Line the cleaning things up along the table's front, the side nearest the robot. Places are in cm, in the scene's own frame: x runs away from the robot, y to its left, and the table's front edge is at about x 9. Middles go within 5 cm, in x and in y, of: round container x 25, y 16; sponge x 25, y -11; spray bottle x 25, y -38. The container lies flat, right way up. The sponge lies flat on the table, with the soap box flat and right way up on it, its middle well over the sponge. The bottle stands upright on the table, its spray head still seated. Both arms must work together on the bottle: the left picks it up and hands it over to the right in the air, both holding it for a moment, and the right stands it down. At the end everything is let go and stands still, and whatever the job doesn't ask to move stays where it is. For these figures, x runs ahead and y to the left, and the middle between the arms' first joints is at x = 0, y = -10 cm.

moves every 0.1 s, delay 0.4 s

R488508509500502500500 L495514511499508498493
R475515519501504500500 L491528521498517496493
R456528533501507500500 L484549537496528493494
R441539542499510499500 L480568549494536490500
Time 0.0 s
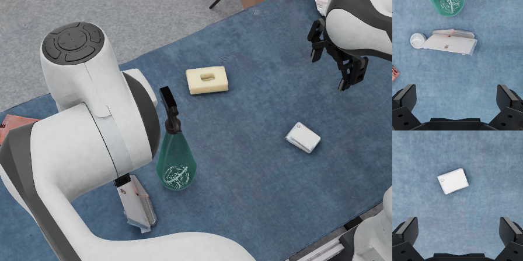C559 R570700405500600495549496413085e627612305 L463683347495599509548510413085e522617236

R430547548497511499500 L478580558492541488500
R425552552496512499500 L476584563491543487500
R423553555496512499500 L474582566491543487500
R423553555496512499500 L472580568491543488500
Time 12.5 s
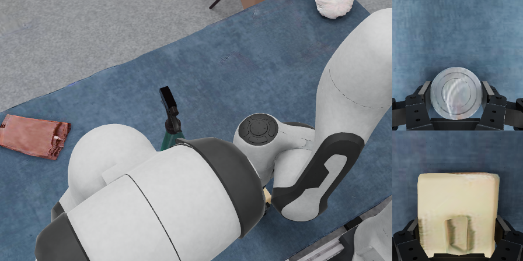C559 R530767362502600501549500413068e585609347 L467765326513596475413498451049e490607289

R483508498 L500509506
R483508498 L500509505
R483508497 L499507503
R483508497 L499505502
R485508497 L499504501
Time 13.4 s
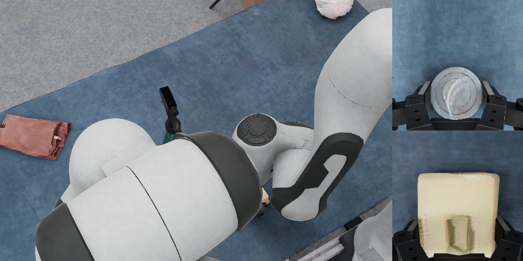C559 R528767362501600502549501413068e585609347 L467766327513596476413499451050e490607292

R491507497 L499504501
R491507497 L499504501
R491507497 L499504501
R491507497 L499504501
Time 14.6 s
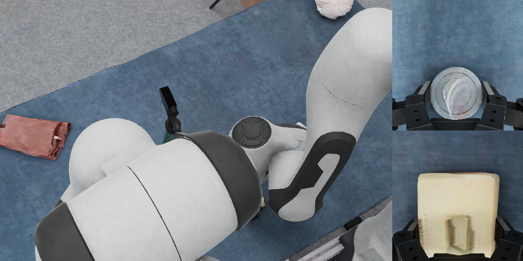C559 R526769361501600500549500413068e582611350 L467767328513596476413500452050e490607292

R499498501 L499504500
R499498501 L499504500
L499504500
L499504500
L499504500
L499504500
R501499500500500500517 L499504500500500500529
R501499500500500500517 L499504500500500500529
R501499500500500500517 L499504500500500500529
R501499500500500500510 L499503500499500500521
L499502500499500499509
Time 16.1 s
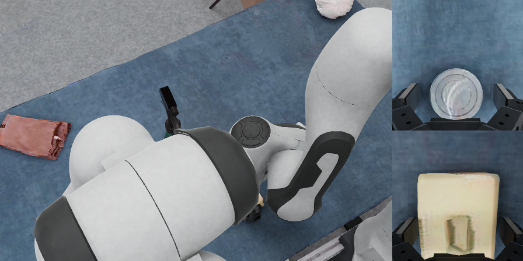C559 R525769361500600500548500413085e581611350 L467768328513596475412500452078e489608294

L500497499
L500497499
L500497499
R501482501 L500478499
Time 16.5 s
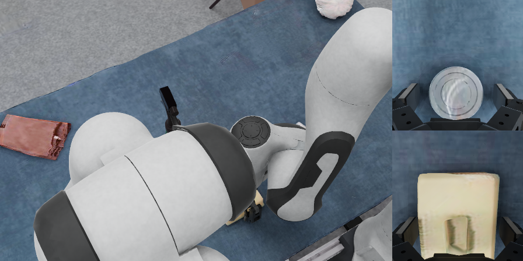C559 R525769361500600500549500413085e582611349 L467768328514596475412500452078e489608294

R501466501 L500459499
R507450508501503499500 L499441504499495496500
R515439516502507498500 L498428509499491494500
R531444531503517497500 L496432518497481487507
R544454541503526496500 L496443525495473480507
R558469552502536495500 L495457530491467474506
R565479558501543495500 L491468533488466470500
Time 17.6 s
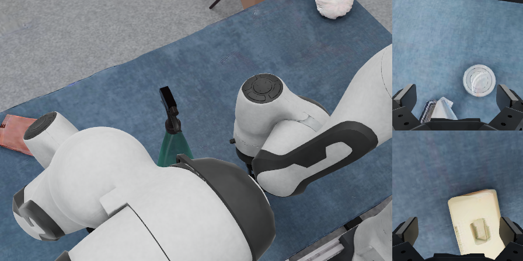C559 R532750371503600500527499404085e601605331 L468745336540589476428514432085e492605281

R553493551499541493500 L485479539482465465500
R544502545499536494500 L485475538483465466500
R532522529499526496500 L490476535484468468500
R522541517498518496500 L495477532486471471500
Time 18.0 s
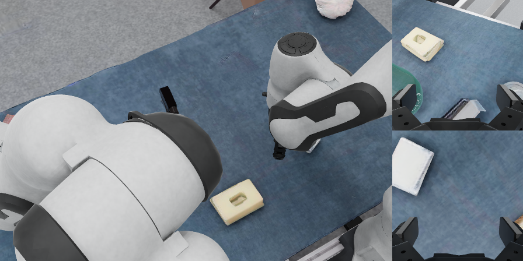C559 R554746393508600496471498404085e605605329 L466735350578562492471525408085e481611298

R510548507497510498500 L513487528489478477500
R503549501497505499500 L529496526491484482500
R500537499497502500500 L537501519493492488500
R499523500 L540504512495497493500
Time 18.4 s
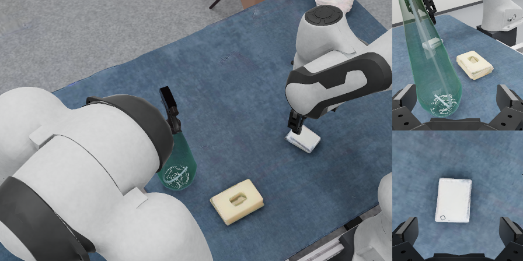C559 R567744405510599494441501419085e604605331 L464731362592536515510516402085e470619309

R499511502 L528502504495499497500
R499505505 L516498499496500499500
R499503506 L506495496496500500500
R499503506 L502494495497499500500
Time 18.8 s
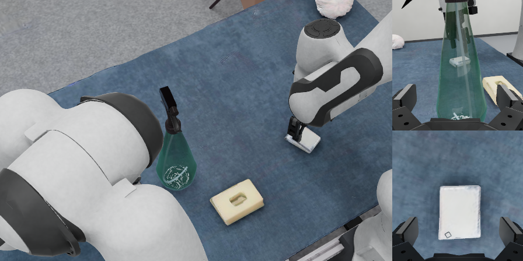C559 R571757406511599492435501424085e601605345 L470731373593517532532504405085e467623313

R500503505 L502493495497499500500
R500503505 L502493495497499500500
R500503505 L502493494497499500500
R500503505 L502493494497499500500
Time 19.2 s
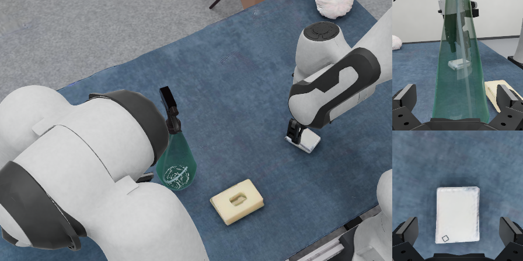C559 R570758405510599491435500424085e600606348 L475733374593516532532503405085e468623314

R500503504 L502493494497499500500
R500503504 L502493494497499499500
R500504504 L502493494497499499500
R500504503 L502492494
R500504503 L502492495
R499504503 L501492495
R499504503 L501492495
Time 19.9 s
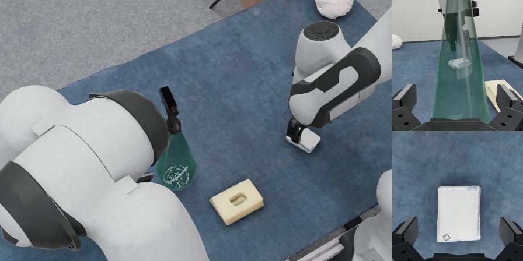C559 R570758406511599492435500424085e600606348 L475733374593516532532502405085e468623314

R500515501 L510494499
R501526500 L519495502
R501534498499499500500 L529497505
R502539495 L536499507
R502531495 L539499508
R501522497 L539498507
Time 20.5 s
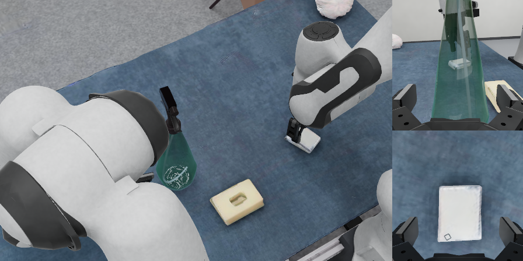C559 R570758406511599493435501424085e600606349 L475733374593516533533502406085e468623314

R500512500 L534496505
R499505503 L529494503
R499502504 L519492500
R499501504 L511490497
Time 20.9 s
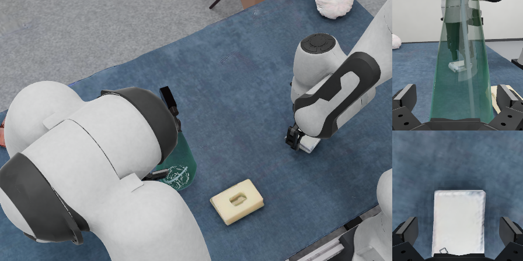C559 R571766405511599492436501423085e599608357 L484735378593515533533500406085e470623316

R500501503 L506489496
R500501503 L504488495
R500501502 L504488495
R500501502 L504489495
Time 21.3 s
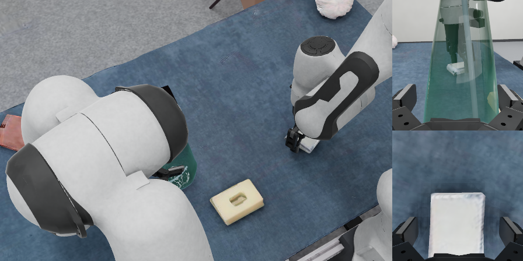C559 R571767405511599491436500423085e599609360 L491737380593515532533499406085e473623318

R500501502 L504489495
R500501502 L504489495
R500501502500500499460 L504489495500500502460
R500501502499500499460 L504489495500500502460
R501501501499500499460 L503490496500500502460
R501501500499500499460 L503491496500500502460
R501502500499500499460 L503492497500501501460
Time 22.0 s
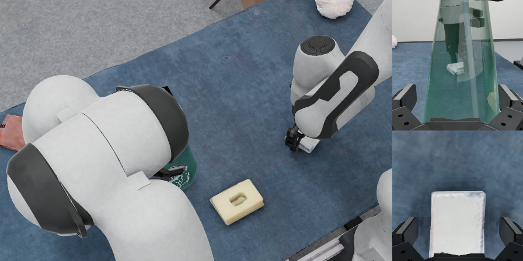C559 R571767405511599492436500423083e599609360 L492737380593515532533499406084e473623317

R502502499499500499460 L503492497500501501460
R502502499499500499460 L503492497
R502502499 L503492497
R502502499 L503492497
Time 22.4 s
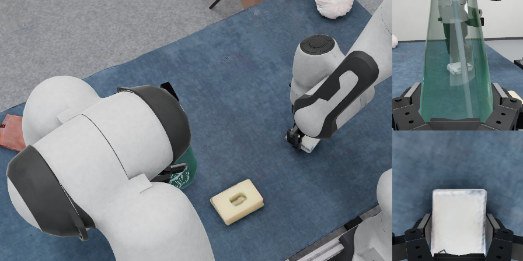C559 R571767406511599492436501423054e599609360 L492736380593516533533500406070e473622316

R502502499 L503492497
R501502499 L503492497
R499487501 L503478497
R497473502 L501465497
R495460503 L500454496
R493449504 L500448495
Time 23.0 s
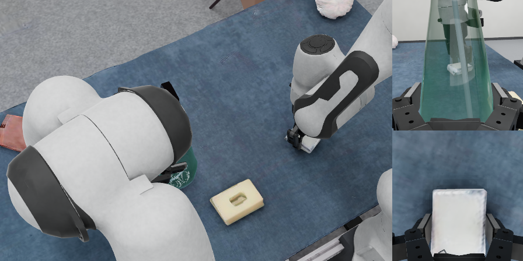C559 R571767406511599492436501423054e599609359 L492735380593516533533500406070e474621315

R495456501 L501460493
R496467497 L501476492
R496480493 L500490491
R496490490 L500500492
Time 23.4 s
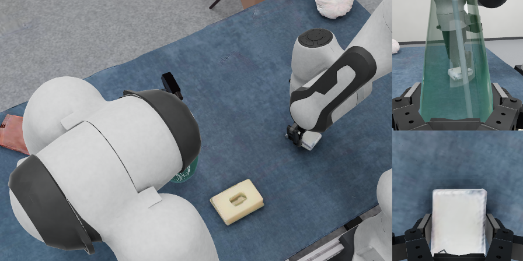C559 R571763407512599489435500424054e599608357 L492727381593517533534501406070e477617310

R497494489 L499503493498502498490
R497495489 L498503495
R497495489 L497502496
R497495489 L497502496
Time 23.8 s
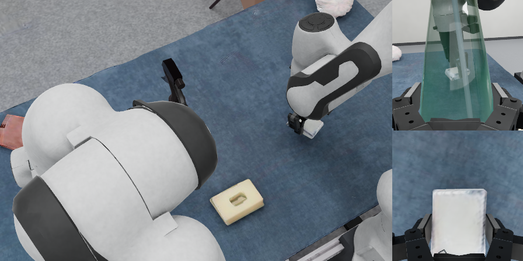C559 R570755410513599492435502424054e601606348 L493718381592518534534502406070e481613303

R497495489 L497502496
R497495489 L497502496
R497494490 L497502496
R499494493 L497502496
R500494496 L497501497
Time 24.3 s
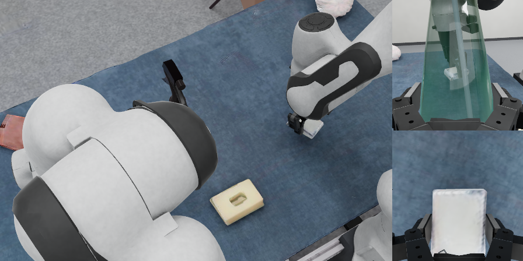C559 R570755409513599491435502424054e601606347 L493719380592517534534502406070e481613303

R501495498 L497502499
R501496499 L498502501
R500497499 L498503501
R500498499 L499503502
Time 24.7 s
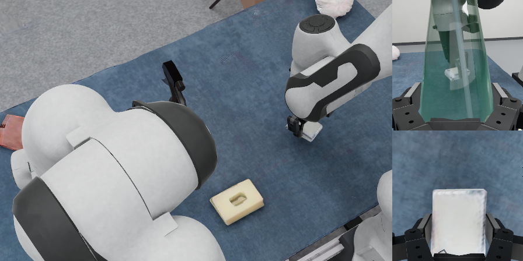C559 R569755407512599491436500423054e601606346 L493719379593517533533501406070e481613303

R500498499 L499503502
R500498499 L499503502
R500498500 L499503502
R500497500 L499503502
R500497500 L498503502
R500498500 L498503502
R500498500 L498502502
R500498499 L498501502
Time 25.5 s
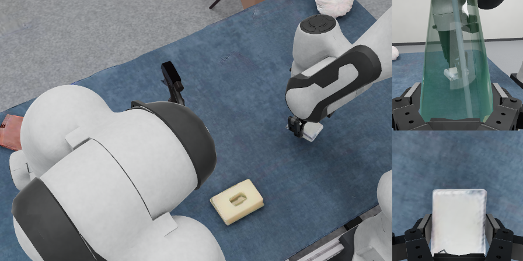C559 R569754407512599491436500423054e601605345 L493718379593517533533501406070e480613303

R500498499 L498501502
R500498499 L498500502
R488495487500491500490 L498500502
R476492474500481500490 L498500502
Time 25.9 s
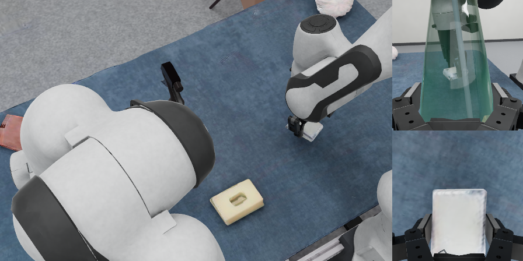C559 R569754407512599491436500423054e601605345 L493719379593517532533500406070e480613304

R459488456501468500490 L498500502
R448484443501460500490 L498501502
R443481436502454500490 L498501502
R442480435502452500490 L499501502
R443480437502451501490
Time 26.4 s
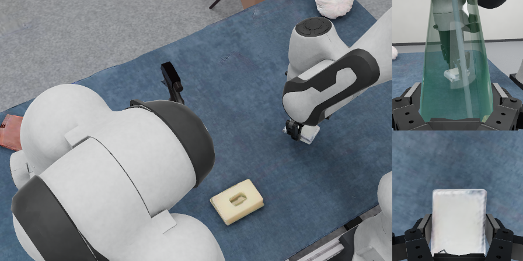C559 R565754403512599491445499416054e601605342 L493719379593517532533500406070e480613304

R443481439501451501490
R447486445500455501490
R448490450500459500490
R458505465499470500490
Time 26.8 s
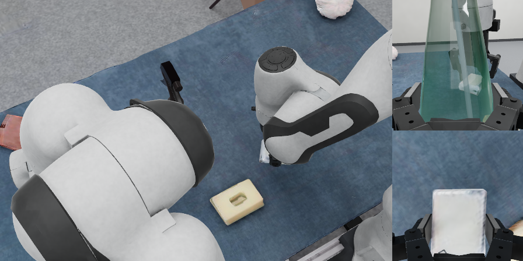C559 R547750383515599498490500401054e601605331 L493719379593517532532500405070e480613304

R469519478499479500490
R480531492498488499490
R485540499497494499490
R487541501496499500490
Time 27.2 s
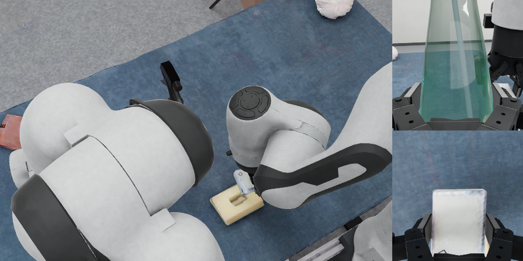C559 R532746365513599507536502407054e603605325 L493719379593517532532500405070e480613304

R487539501496501500490
R486532500496501501490
R484526500497502501490
R484518500497502502490
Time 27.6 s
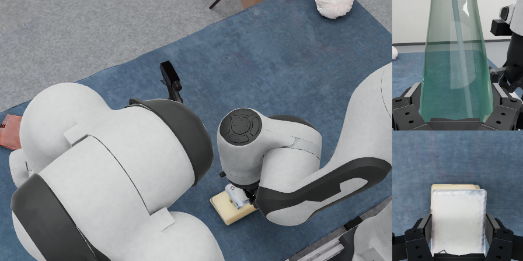C559 R529749361513599511549503413054e601605327 L493719379593517532532500405070e480613304

R484513501498502502490
R485510503498501502490
R486509503
R486509503
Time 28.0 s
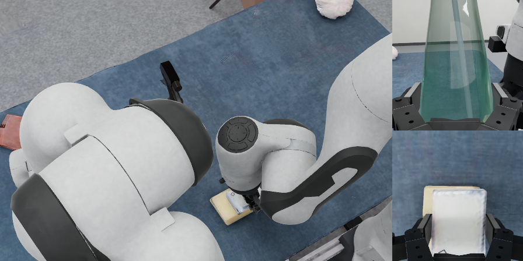C559 R529757360514599509550501413054e593606336 L493719379593517532532500405070e480613304

R487509503
R487509503498502502490
R487509503498502502490
R487509503498502502490
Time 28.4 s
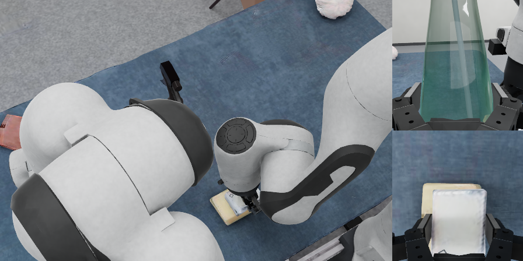C559 R529758360514599509550501413054e591606338 L493719379593517532532500405070e480613304

R487509503498502502490
R487509503498502502490
R489509502
R494510499
R498509497
R501507496
R502505496
R502504497
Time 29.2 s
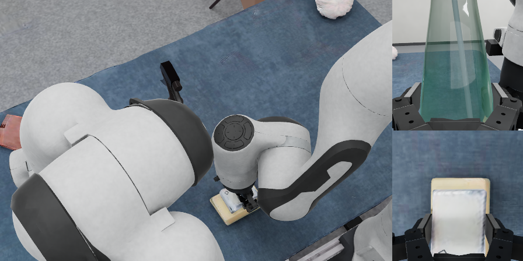C559 R526758362512599509548502412054e590607340 L493719379593517532532500405070e480613304

R502504497
R502504497
R502504497
R502504497
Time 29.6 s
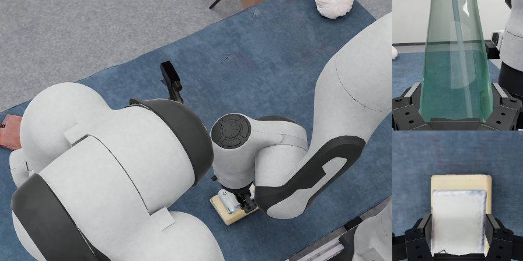C559 R525759362512599507548501412054e589607342 L493719379593516532532500405070e480613304

R503504497
R502504497
R502503497
R501502498
R501501498
R501501499
R501501499
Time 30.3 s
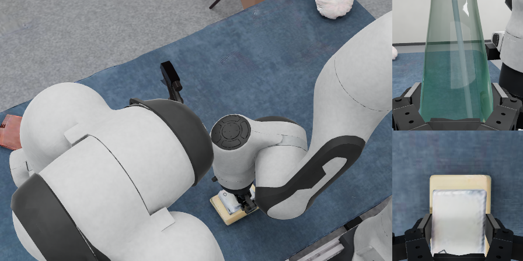C559 R525760361512599507548501412054e589607343 L493719379593516532532500405070e480613304

R501501499
R501501499
R501501499
R501501499
R501501499
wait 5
R500500499500499500528
R500500499500499500528
R500500499500500500528
R500500499500500500520
R501500499500500500507
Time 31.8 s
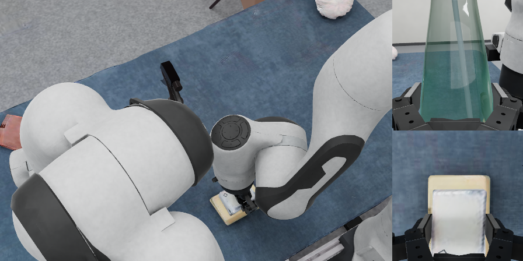C559 R526760361512599507548500412054e588608343 L493719379593516532532500405070e480613304

hold
hold
hold
hold
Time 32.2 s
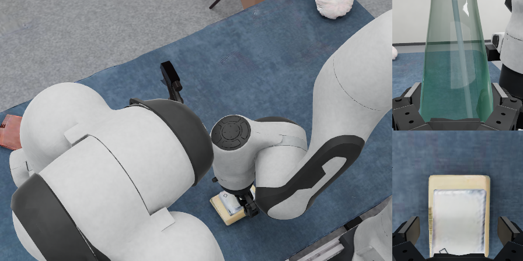C559 R525760361512599507548500413082e588608343 L493719379593516532532500405070e480613304

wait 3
R501483499
R501467499
R502441502499499503500
R503417507500499506500
R506405514497498514500
R510403518494499522500
R516418521488499531500 L517500500500498500490
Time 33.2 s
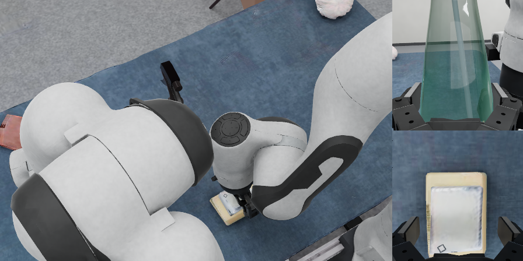C559 R525758360512599503547497412082e591607340 L493719379593516532532500405070e480613304

R522436522484499536500 L534500500500496500490
R524454520481498539500 L555500500500493501490
R521465518479498540500 L570498497500492501490
R516470515478498540500 L566496493501493502490
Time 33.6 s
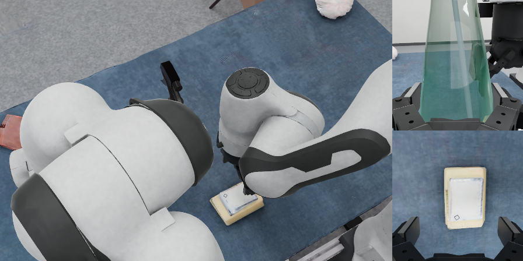C559 R523735365499600497547498412082e609605324 L493719379593516532532500405070e480613304

R511469513478498541500 L554494489501494502490
R506467514478498543500 L530494489502495502490
R503464515479498544500 L512494491502496502490
R501462519480498544500e490494537 L502496494502496502490
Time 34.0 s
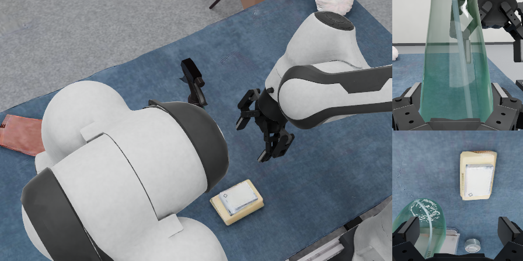C559 R530721376462590479547499411082e630608320 L506721382592516536536498407070e484612303

R499463525480499543500e466488550 L500497496502497502490
R491469526483499537500 L500497497502497501490
R485478525487499532500 L501497496502497501490
R468488512492498523500 L501497496502497501490
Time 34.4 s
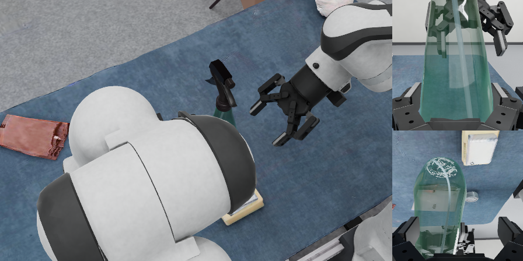C559 R536715381431561461547497412082e637609328 L517720380591516537538498408070e489609299

R453494499495498517500 L501497496502497501490
R450496491499497512500 L501497496502497501490
R455494487501497509500 L501497496502497501490
R468489493502499508500 L501497496502498501490
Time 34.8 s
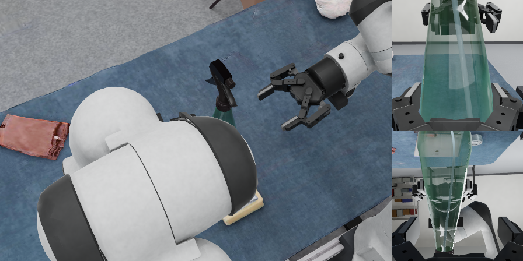C559 R538707386414523454546496411082e630607339 L516720380591517538538498408070e489609298

R479485499502500508500 L501497496
R486483504502501508500 L501498498
R489483506502502508500
R489483506502502508500
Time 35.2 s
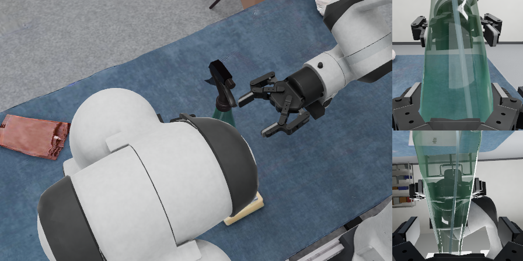C559 R527710383414516451549495413082e617606348 L516720380591517539540499408070e489609297

R489483505502502508500
R489484505502502508500
R489484505502502508500
R489484505502502508500
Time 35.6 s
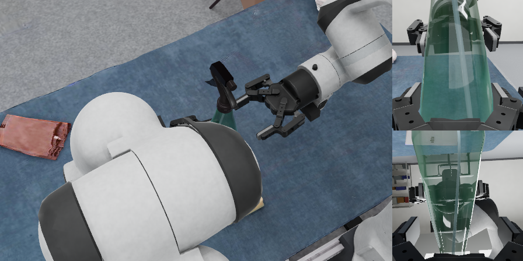C559 R525710382415516450549495413082e615606349 L517719379590517540541499409070e490608296

R489484505502502508500
R489484505502502508500
R491486503502501507500
R494490501502500504500
R497494501
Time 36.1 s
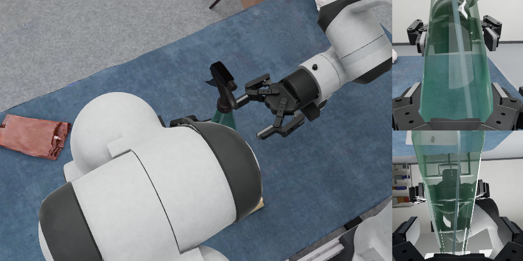C559 R525710382414515451549495413082e615606349 L517719379590517540541500409070e490608296

R499496501
R500497501
R500497501
R500497501
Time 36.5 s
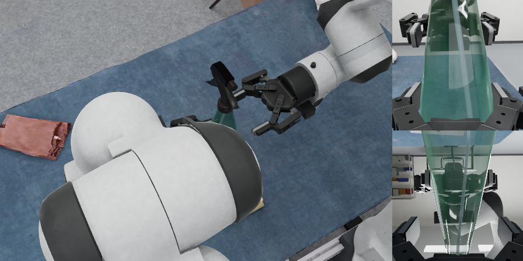C559 R523707383413512452548499412082e615606349 L517719379590517540541500409070e490608296

R500497501
R500497501
R500497501
R501498500
R501498500
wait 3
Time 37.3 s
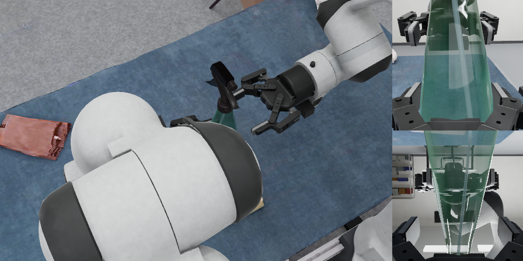C559 R523706383413512452548500412082e615606349 L517719379590517540541500409070e490608296

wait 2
R492500494
R484502489
R477504484
R473508480
R474512480
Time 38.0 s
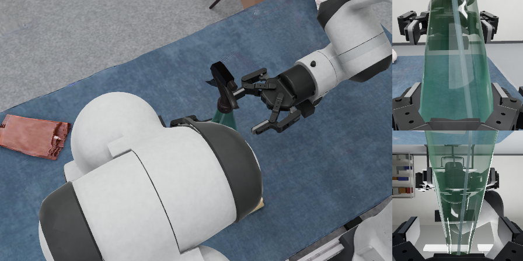C559 R523706384413512452548500412082e615606349 L517719379590517540541500409070e490608296

R476514481
R485515487
R492514492
R498513497
